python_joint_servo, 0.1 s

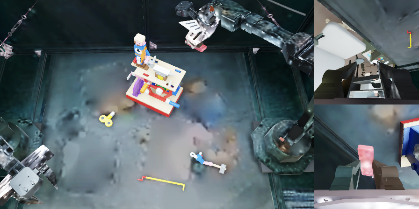R joints -51 11 2 3 64 -10, 337 -175 162, 15 17 -97, -76 65 0, 19. L joints -41 -35 40 0 46 -2, -193 243 240, -42 -47 -78, 77 -64 -2, 40. Camera -313 -21 961, 45 -1 -89, -1 -100 1
right.servo_j([-0.886, 0.188, 0.033, 0.048, 1.126, -0.175])
right.gripper.move(0.019)
left.servo_j([-0.716, -0.614, 0.706, -0.004, 0.795, -0.032])
left.gripper.move(0.040)

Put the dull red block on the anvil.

right.servo_j([-0.942, 0.099, -0.089, 0.071, 1.314, -0.260])
right.gripper.move(0.000)
left.gripper.move(0.039)
